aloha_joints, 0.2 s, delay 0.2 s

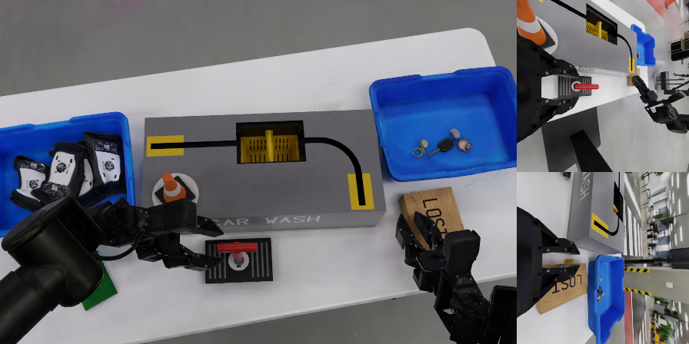R joints 114 -117 -41 -112 -72 -45 -54, 390 -275 73, 85 2 -53, 0 -100 -5, 26. L joints -55 61 -74 -108 27 19 -52, 382 110 145, -8 -64 -76, -99 12 0, 43. Camera 139 71 1118, 36 -6 -93, -16 -99 0
[-0.965, 1.058, -1.293, -1.883, 0.479, 0.334, -0.914, 0.41, 1.997, -2.034, -0.720, -1.956, -1.249, -0.783, -0.935, 0.25]

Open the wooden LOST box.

[-0.965, 1.058, -1.293, -1.883, 0.479, 0.334, -0.914, 0.42, 2.015, -2.063, -0.729, -1.920, -1.264, -0.793, -0.932, 0.19]
